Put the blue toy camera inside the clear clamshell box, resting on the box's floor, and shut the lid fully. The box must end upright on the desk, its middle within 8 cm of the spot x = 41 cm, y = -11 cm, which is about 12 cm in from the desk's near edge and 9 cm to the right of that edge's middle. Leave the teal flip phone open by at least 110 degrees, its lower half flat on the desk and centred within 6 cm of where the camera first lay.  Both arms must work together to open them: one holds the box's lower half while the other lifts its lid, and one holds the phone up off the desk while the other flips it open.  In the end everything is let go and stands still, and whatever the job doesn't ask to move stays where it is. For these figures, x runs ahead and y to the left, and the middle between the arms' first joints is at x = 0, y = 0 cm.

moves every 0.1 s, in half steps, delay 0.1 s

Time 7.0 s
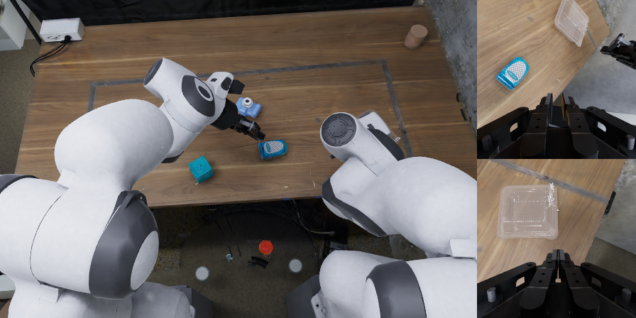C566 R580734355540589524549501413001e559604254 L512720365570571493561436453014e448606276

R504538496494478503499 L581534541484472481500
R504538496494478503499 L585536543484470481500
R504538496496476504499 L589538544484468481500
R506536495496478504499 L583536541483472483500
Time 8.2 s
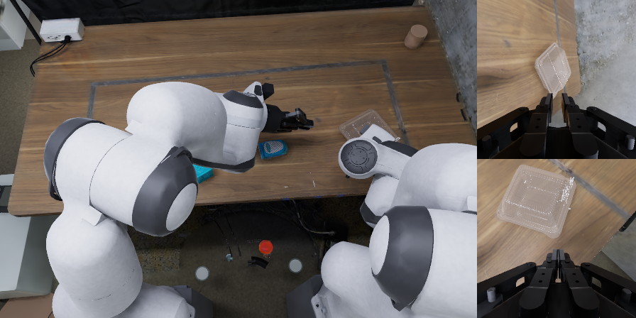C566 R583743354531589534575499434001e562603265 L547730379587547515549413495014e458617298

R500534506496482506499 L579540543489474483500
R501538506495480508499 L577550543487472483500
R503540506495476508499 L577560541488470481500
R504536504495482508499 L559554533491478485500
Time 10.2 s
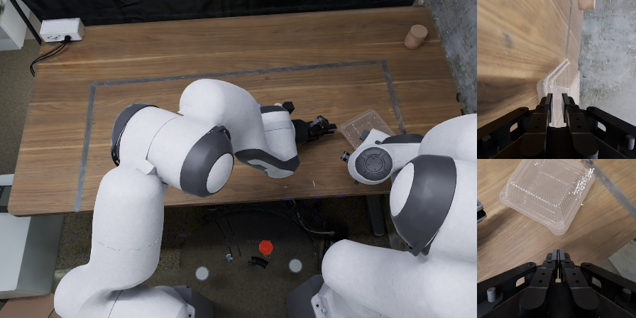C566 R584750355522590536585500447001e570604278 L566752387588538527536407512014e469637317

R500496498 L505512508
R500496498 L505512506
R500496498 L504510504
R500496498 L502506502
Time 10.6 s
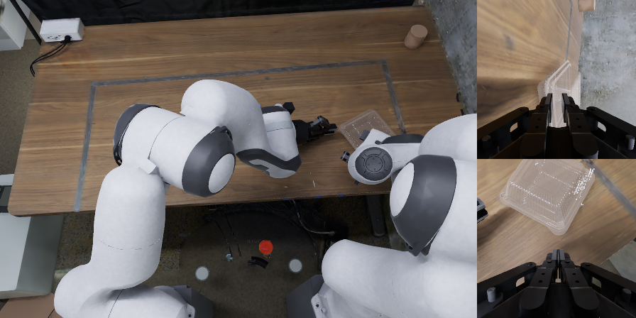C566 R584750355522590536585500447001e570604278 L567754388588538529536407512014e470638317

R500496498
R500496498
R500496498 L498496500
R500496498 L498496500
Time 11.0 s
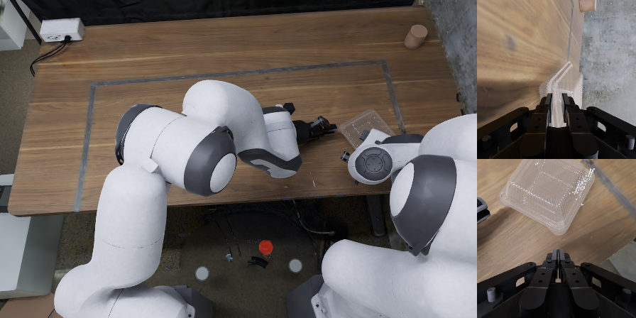C566 R584750355522590536585500447001e570604278 L567754388588538529536407512014e470639318

R500496498
R500496498
hold
hold
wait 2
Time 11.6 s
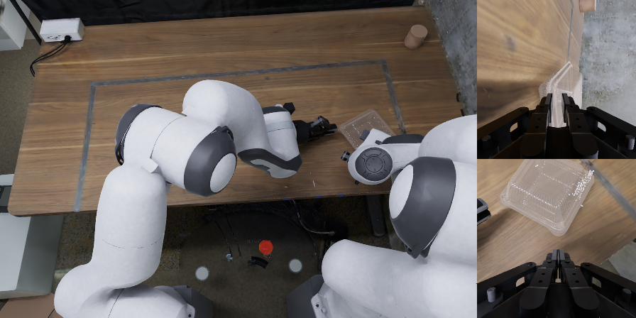C566 R584749355523590537585500447001e569604277 L567754388588538529536407511014e470639318

hold
hold
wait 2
R503518506 L504508502
R507536511 L508520505
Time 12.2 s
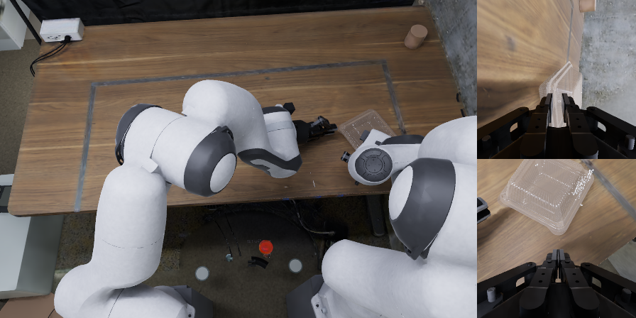C566 R584749354523590537585500448001e569604277 L567754388588538529536407511014e470639318

R509554517 L513530507
R510570527 L519538512
R503566530 L519538512
R501570532498504504499 L519534512
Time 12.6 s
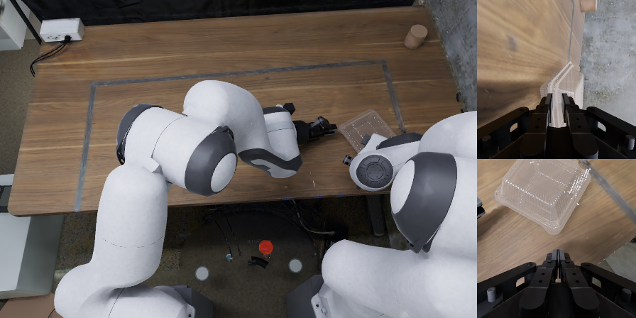C566 R586752354524589538586499448001e571605280 L568756389588538529536407512014e471640318

R499568532 L517530509
R500564530 L517524509
R496556530 L513520507
R493548532 L515518507
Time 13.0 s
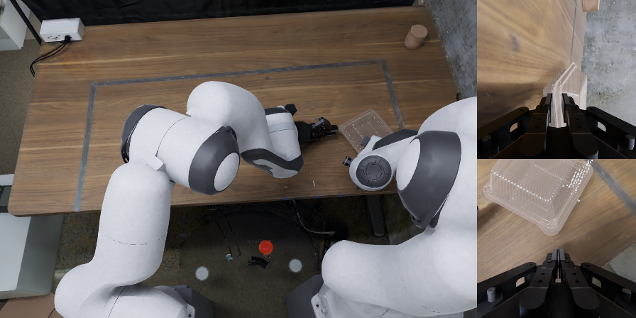C566 R588758355524590537585499448001e575607288 L569758389588537529535407512014e472642319

R495542532 L515518507
R496536530 L515518507
R497532532 L517520507
R497532532 L517522509
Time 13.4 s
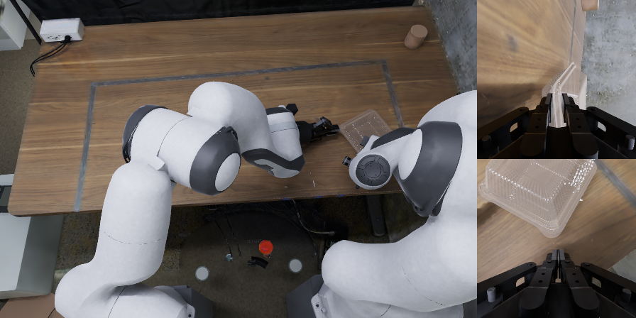C566 R588760357524590537585499448001e576608291 L570758390588537529536407512014e472643319

R499530534 L515520509
R501532534 L513520507
R500530528 L509520507
R498530524 L510518505
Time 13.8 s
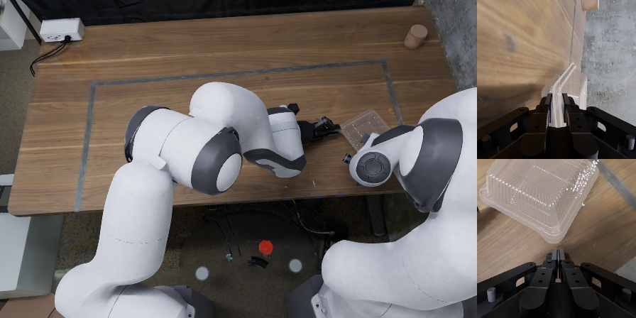C566 R589761359524590537585500448001e577609293 L571758390588537529536407511014e473644320

R498530520 L508518505
R497530518 L508518505
R497528516 L508516505
R497528516 L506512504
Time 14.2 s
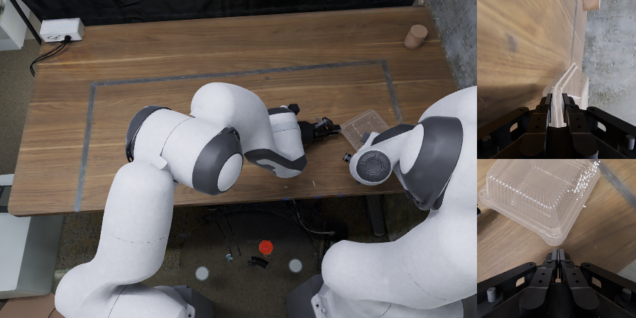C566 R589761360524590537585499448001e578609294 L571759390588538529536407512014e473645320

R495526514 L504506504
R493524509
R492518505
R494510501 L498496500
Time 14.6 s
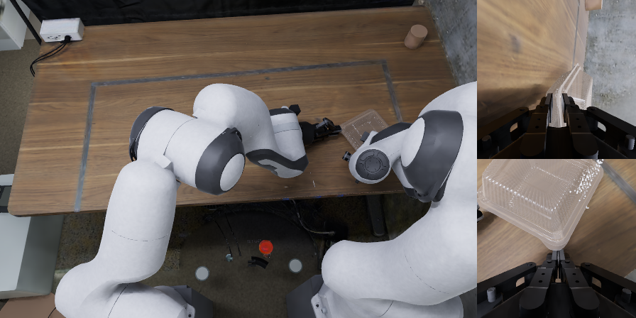C566 R589764362523590537585500447001e579611297 L572761391588538529536407512014e474646321

L498496498
R500494498 L498496498
R502490498 L498496498
R502490498 L498496498
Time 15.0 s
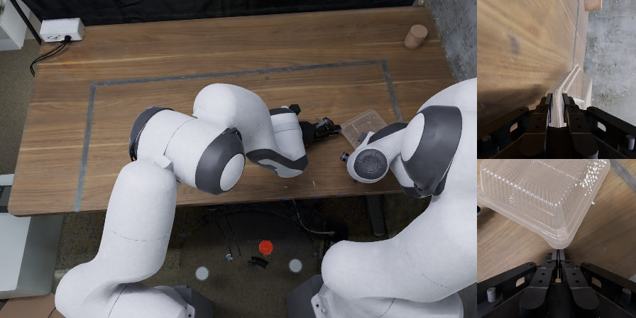C566 R588766362523590536585500447001e580612299 L572761391588538529536407512014e474646321

R502490498 L498496498
R502490498 L498496498
R502490498 L498496498
R502490498 L498496498
R502490498 L498496498
R500492496 L498496498
R500494494 L498496498
R499498492 L498496496
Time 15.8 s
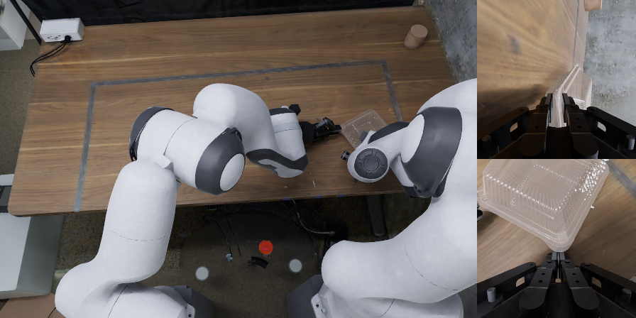C566 R589764362523590537585500447001e579611299 L572761391588538529536407511014e474646321

R499500492 L498498496
R499502494 L498500496
L498500496
L498500496
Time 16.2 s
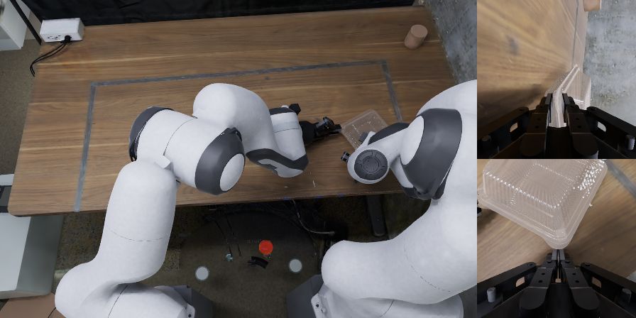C566 R588764361523590537585500447001e579611298 L572760391588538529536407511014e474646321

L498500496
hold
hold
hold
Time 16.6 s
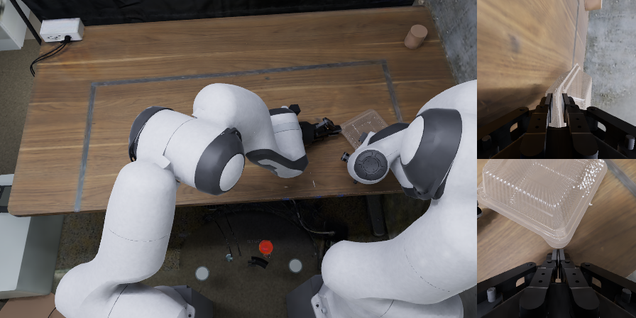C566 R588764361523590537585500447001e579611298 L572760390588538529536407512014e474646320

hold
hold
L500500500500502500487
L500500500500502500487
L500500500500502500487
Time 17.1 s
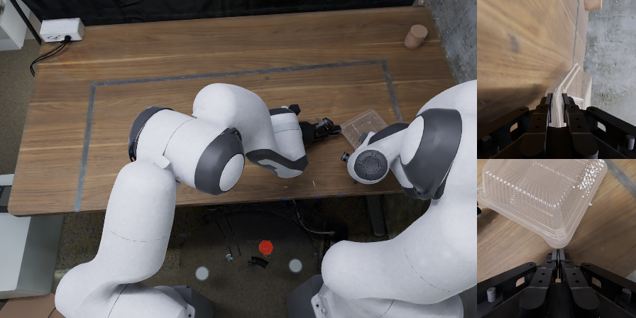C566 R588764361523590537585500447001e579611298 L572760390588538529536407512003e474646320

hold
hold
hold
hold
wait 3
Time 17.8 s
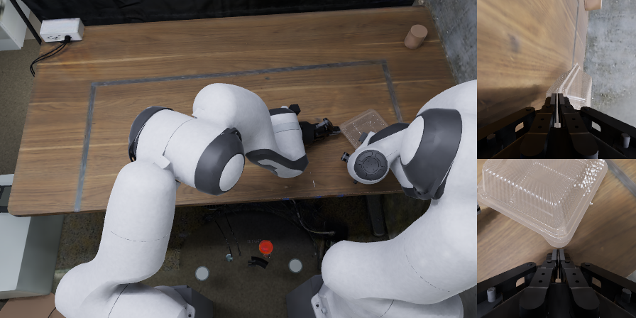C566 R588764361523590537585500447001e579611298 L572760390588538529536407511003e474645320

hold
hold
hold
hold
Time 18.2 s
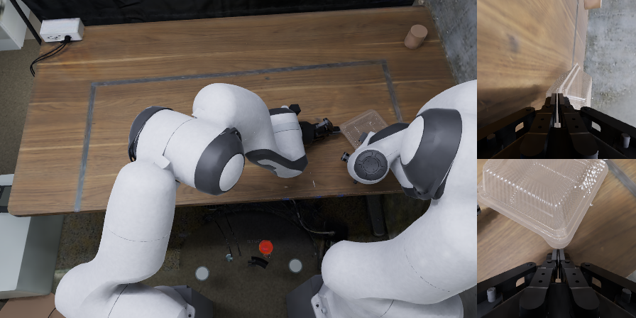C566 R588764361523590537585500447001e579611298 L572760390588538528537408511003e474645320

R502492502
R502484504500502500499
R502478502
R502474502
R500470498
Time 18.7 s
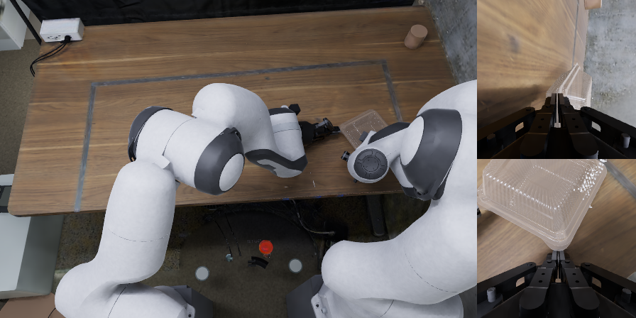C566 R589764362523590537584501446001e579611297 L572760390588538528536408511003e473645320

R500468496
R500468496
R502466496
R502466496
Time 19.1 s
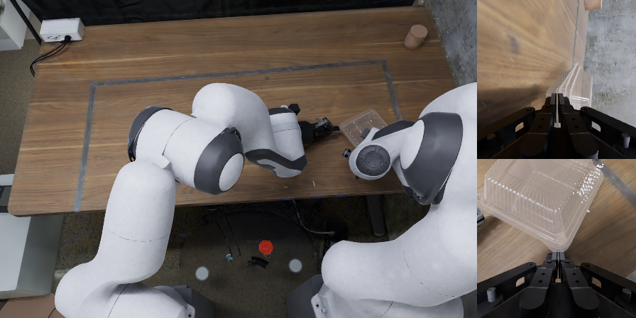C566 R589761363523590537584501446001e578610295 L572760391588538528536407511003e473645320

R500464498
R498470498
R496474496
R496480496
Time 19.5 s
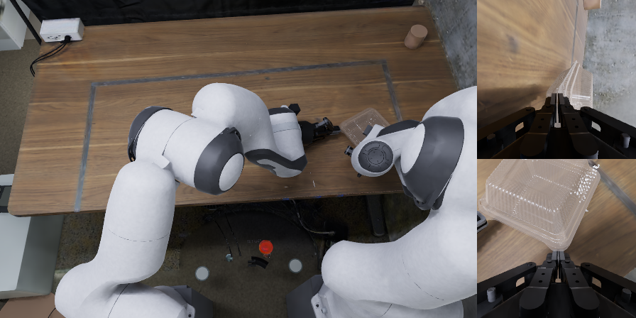C566 R590758363523590537584501445001e577609293 L572760391588537528536407511003e473645320

R495486492
R495490490
R493492489
R495492490
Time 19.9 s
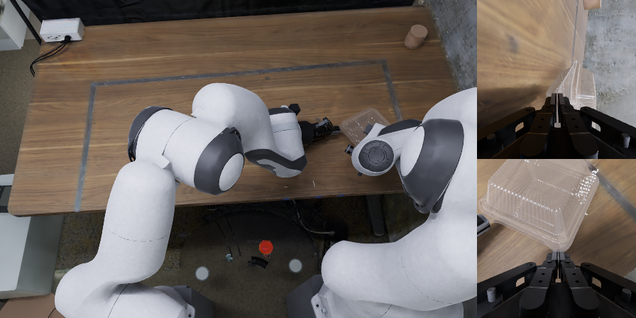C566 R590757363523590537584500446001e577608292 L572760390588537528536407511003e473645320

R497494494
R498494496
hold
hold
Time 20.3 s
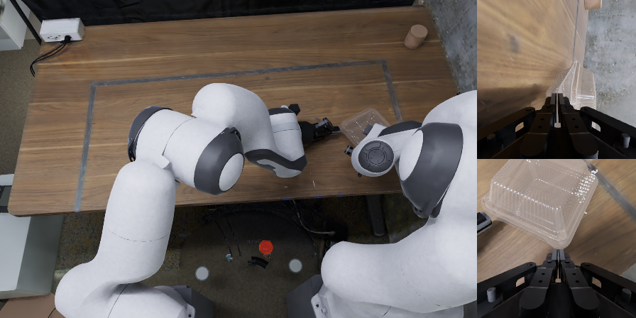C566 R589756362523590537584500446001e576608290 L572760390588538528536407511002e473645320

hold
R500504500
R500504500
R500504500
R500504500
R500504502
R500504502
R500504502
R503490506500504500499
R509476511500506498499
R515458517502510496499
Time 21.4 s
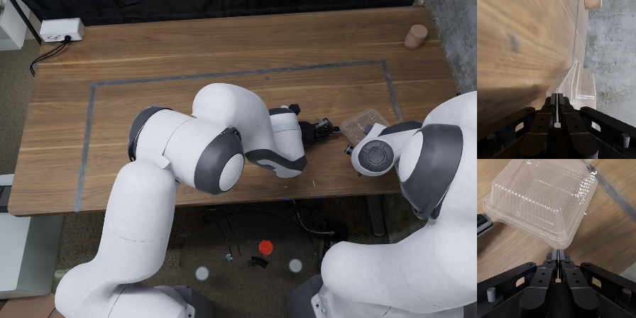C566 R589755363524590537584500445001e575607289 L572760390588538528536407511002e473645320

R520444522504512494499
R528428530509516493499
R535420535511518491499
R547418538513524487499
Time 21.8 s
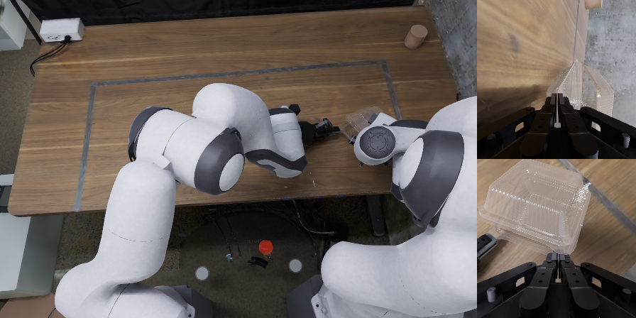C566 R592748369527589536579501438001e574606285 L572760390588538528536408511002e473645320

R555420537511528485499
R559428535511528485499
R559434537509528485499
R549450532507522489499
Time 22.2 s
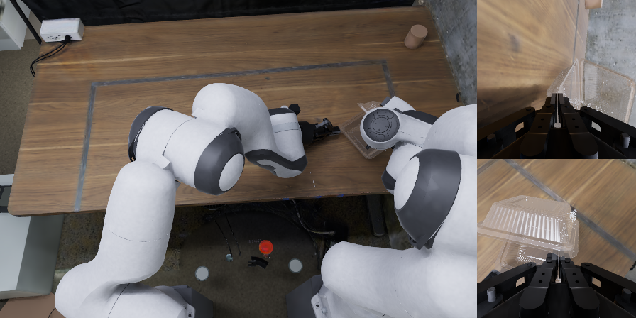C566 R600739374536586536570501429001e571604279 L572760390588538528536408511002e473645320

R538464529505516490499
R528476522503510492499
R523482518503508492499
R519484518502508494499
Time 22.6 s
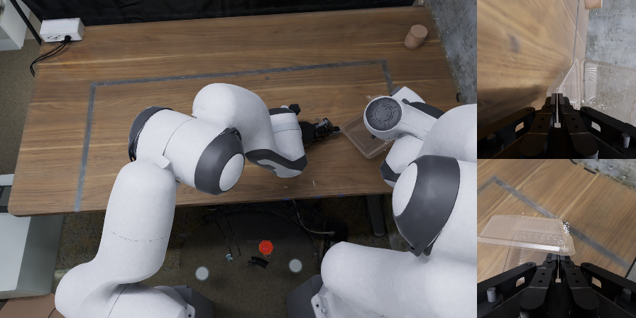C566 R605734378541584535564501423001e570604277 L572760390588538528536408511002e474646320

R519486518502508494499
R519486518502508494499
R517488517502508494499
R513492513500506496499
